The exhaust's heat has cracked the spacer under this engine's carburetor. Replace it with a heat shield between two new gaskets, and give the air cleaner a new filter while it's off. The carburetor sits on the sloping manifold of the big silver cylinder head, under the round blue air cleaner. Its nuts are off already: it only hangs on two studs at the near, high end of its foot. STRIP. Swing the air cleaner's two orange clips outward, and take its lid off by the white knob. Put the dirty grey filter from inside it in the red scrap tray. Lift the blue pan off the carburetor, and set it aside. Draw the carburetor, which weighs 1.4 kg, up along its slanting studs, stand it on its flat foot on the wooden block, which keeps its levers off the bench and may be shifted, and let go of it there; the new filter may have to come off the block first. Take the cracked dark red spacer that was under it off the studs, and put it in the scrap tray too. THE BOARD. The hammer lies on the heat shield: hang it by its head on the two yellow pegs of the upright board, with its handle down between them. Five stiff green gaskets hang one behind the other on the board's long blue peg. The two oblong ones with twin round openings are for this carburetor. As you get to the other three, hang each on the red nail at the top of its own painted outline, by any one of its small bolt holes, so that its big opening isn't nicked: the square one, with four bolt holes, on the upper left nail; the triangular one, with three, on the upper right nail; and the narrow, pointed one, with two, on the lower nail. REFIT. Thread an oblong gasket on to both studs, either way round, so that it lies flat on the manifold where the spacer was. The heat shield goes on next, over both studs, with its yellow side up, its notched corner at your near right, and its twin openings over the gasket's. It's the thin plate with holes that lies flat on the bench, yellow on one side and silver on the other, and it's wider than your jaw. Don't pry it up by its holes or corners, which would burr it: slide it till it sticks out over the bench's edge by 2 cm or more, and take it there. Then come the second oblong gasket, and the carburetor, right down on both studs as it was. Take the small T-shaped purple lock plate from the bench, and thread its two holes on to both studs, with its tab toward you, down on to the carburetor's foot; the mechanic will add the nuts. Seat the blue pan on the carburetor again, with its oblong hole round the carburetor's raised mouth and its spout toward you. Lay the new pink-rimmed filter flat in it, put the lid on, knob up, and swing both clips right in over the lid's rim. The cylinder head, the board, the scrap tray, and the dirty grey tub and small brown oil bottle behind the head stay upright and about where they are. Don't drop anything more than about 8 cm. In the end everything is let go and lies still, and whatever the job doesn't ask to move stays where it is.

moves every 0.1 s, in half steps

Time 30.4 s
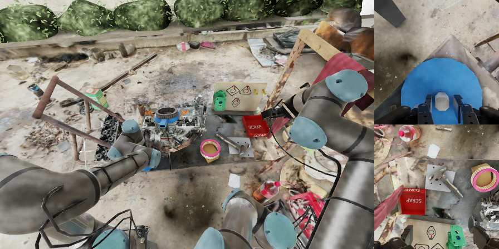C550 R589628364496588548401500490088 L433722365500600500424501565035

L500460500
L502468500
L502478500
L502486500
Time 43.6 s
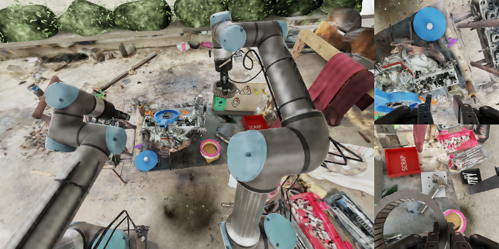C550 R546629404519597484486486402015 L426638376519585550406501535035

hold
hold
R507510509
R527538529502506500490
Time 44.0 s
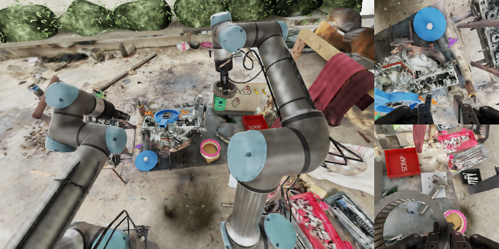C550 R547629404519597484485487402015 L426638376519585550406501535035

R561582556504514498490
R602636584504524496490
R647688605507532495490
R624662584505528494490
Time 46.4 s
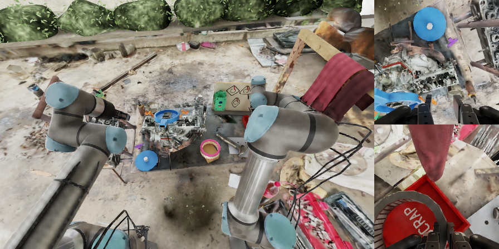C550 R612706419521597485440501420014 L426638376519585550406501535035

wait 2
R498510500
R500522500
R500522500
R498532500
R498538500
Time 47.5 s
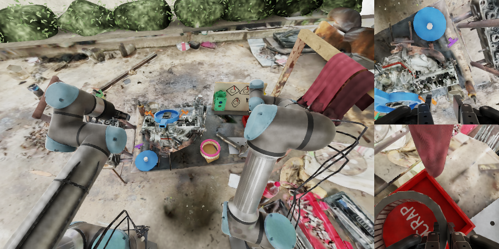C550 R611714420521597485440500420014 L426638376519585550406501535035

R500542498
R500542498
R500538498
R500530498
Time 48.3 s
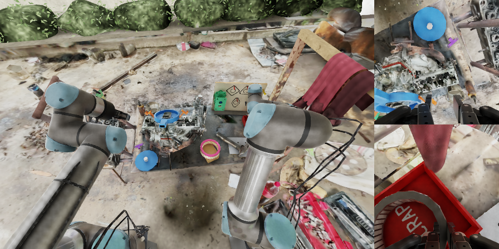C550 R611720420521597485440500420014 L426638376519585550406501535035

R500504498500500502511
R500502498500500502511
R500500498500500500511
hold
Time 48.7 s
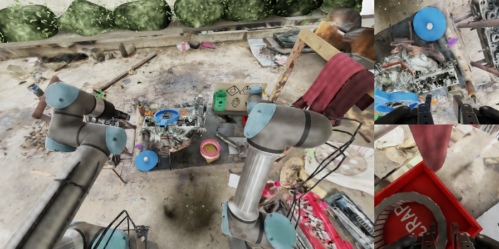C550 R611721419520597485440500420026 L426638376519585550406501535035

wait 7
R498490502
R496480504
R493470505
R493460507
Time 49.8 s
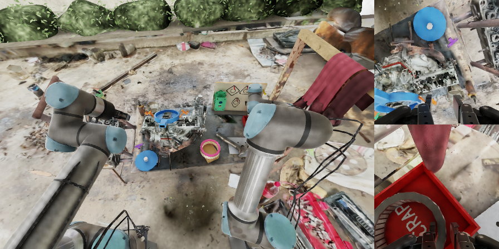C550 R611719419521597485440500420026 L426638376519585550406501535035

R493462507
R493460507
R491460507
R493470505
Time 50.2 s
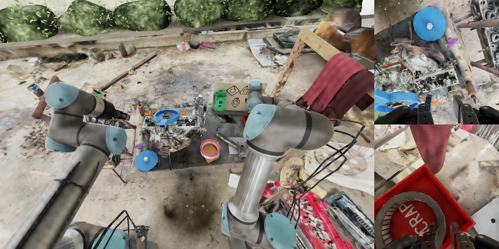C550 R610714420521597485440500420026 L426638376519585550406501535035

R495478506
R498488504
R500494502
hold
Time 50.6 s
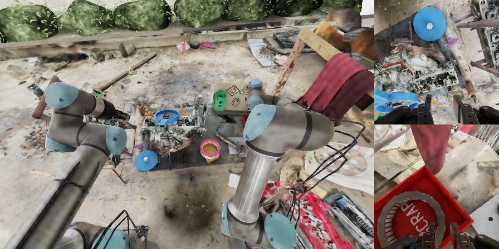C550 R610712421521597485440500420026 L426638376519585550406501535035

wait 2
R494494503498498502500
R475478512498492504500
R446452523495480508500
R410420536491468513500
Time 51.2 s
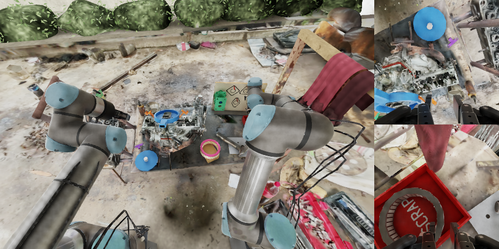C550 R607710422520597485443499418026 L426638376519585550406501535035

R372386540488456517500
R338352539486446523500
R306324530484436525500
R342356517486448521500
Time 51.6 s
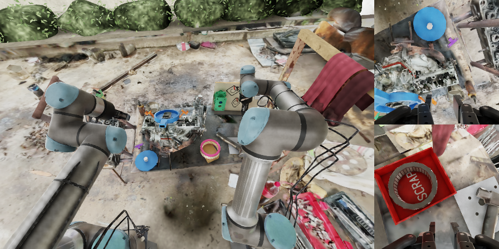C550 R592696427516597483458491410026 L426638376519585550406501535035

R325340501486444523500
R313324482486440525500
R349358479488452519500
R333340462486446521500
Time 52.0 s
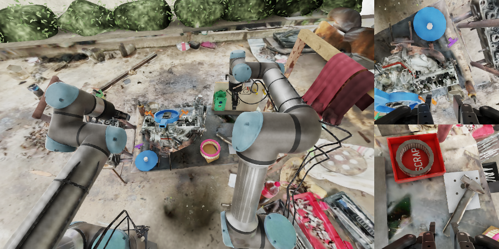C550 R569674426510597480485482403026 L426638376519585550406501535035

R325330441486444523500
R360364448488456517500
R354354430488452519500
R359354418488454519500
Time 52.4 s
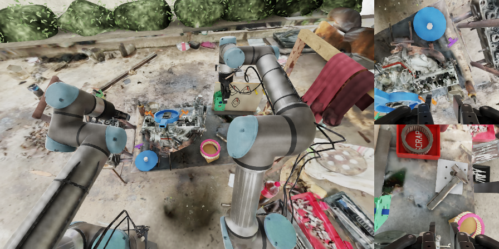C550 R550656420507597477506476403026 L426638376519585550406501535035

R362356410488454519500
R378368412488458517500
R407398427491468513500
R439432450493478509500
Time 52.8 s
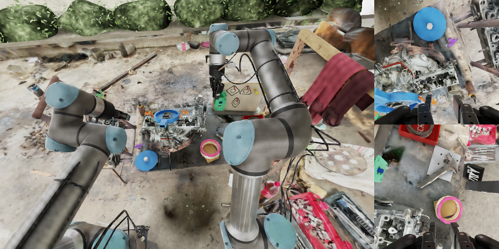C550 R536641410504596473525473407026 L426638376519585550406501535035

R465462468495488506500
R481480484498494502500
R491492493
R496498498
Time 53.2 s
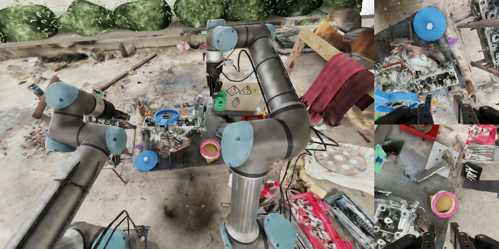C550 R533637407504596472529472408026 L426638376519585550406501535035

hold
hold
R436518494495484506500
R295552464486454519500
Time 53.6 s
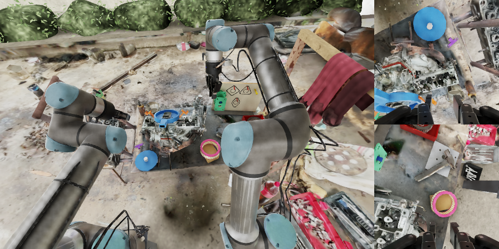C550 R530637407504596472531472409026 L426638376519585550406501535035

R298552464486454519500
R188580420479432528500
R252566430484446523500
R313550442486460517500
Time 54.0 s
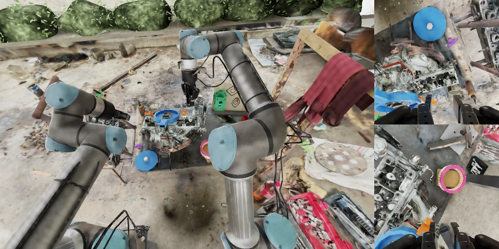C550 R500645401502594466554470421026 L426638376519585550406501535035

R326548433487462515500
R382534452491474511500
R415524464493482507500
R450516479495488506500
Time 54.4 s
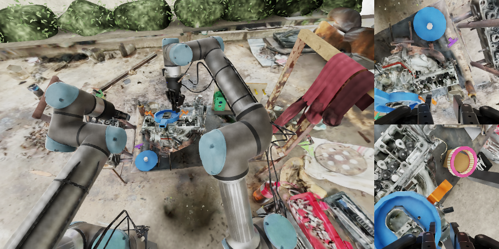C550 R484649394502592462564470429026 L426638376519585550406501535035

R475508490498494502500
R488506495
R494504497
hold
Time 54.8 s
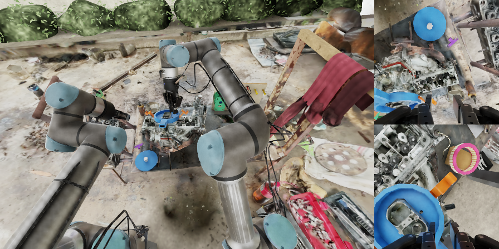C550 R481650393502592461566470431026 L426638376519585550406501535035

hold
hold
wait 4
R502510496
R503520492
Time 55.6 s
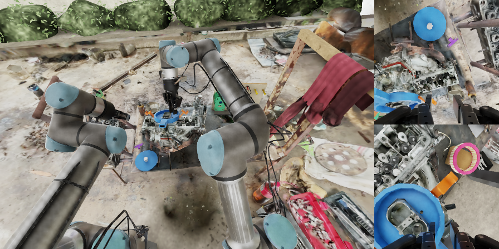C550 R481651393502592461566469431026 L426638376519585550406501535035

R503528486
R502532482
R502534482
R500536480
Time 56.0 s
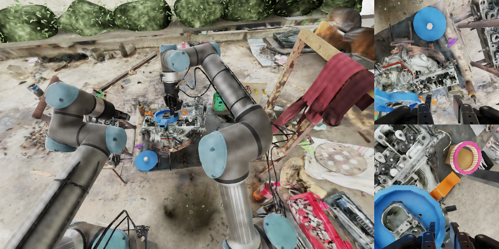C550 R482655392502592461565469431026 L426638376519585550406501535035

R500538480
R500532482
R500526484
R499518488
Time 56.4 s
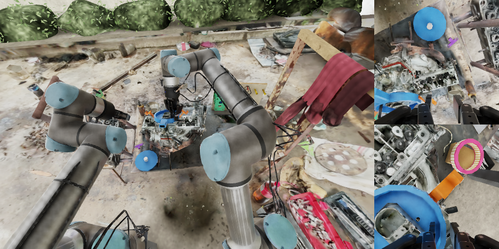C550 R482659390502592461565469431026 L426638376519585550406501535035

R499510492
R499504494
R498500496
R498498496500502500475
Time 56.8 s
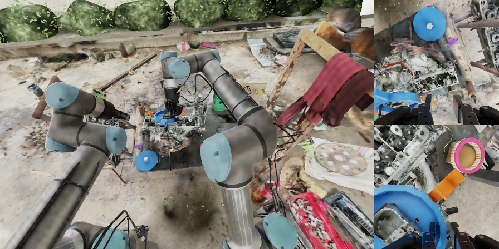C550 R482660389502592461565469431026 L426638376519585550406501535035

R498498498500502500475
R498498498500502500475
hold
R500498500500500500491
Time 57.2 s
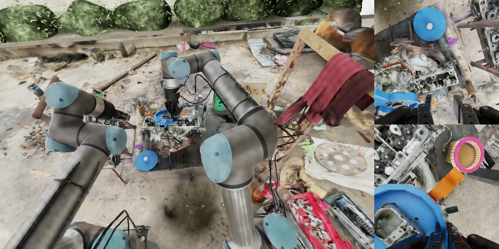C550 R482660389502592461565469430010 L426638376519585550406501535035

R500500500500500500491
R500500500500500500491
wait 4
R500492504
R499484508
R499472512
R498466516
R500468516
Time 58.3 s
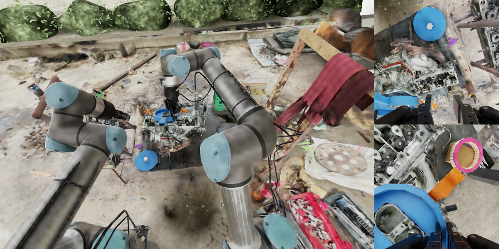C550 R481657390502592461565469430010 L426638376519585550406501535035

R502466518
R504464518
R506464519
R510462517
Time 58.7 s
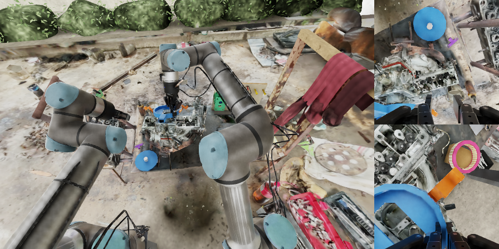C550 R482652391502592461565469430010 L426638376519585550406501535035

R515460515
R519460514
R515468511
R519470510
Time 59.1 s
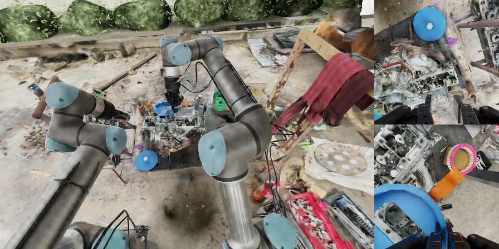C550 R483647393502592461565469430010 L426638376519585550406501535035

R521470510
R525468510
R521472508
R523472508
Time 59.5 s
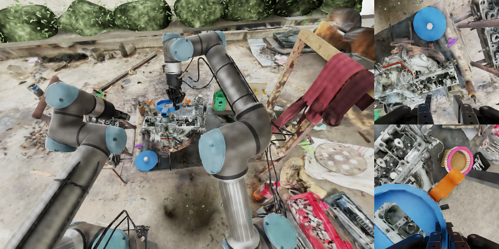C550 R486643394502592461565469430010 L426638376519585550406501535035

R523470508
R517478508
R514486505
R508494505
